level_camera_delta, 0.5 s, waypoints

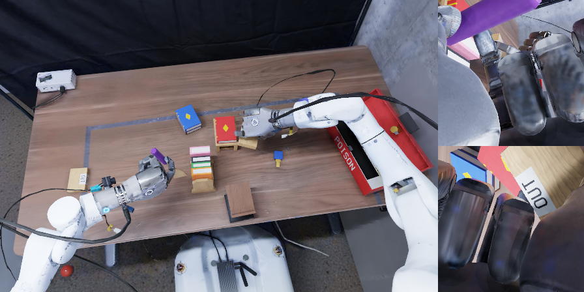R 110 895 487, 0 91 42, 97 10 -22, 59, tips -59 -131 241, -57 -204 241, -25 -147 137, -3 -149 134, 15 -155 126. L -170 808 346, 3 30 95, 94 -34 8, 14, tips -66 156 224, -70 181 226, -35 153 129, -16 156 127, 5 164 120. Camera 1038, 0 90 44, 100 0 0

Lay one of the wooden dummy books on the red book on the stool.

R451501535504480492457i500501500 L500500500500500500486t500500500i500499500
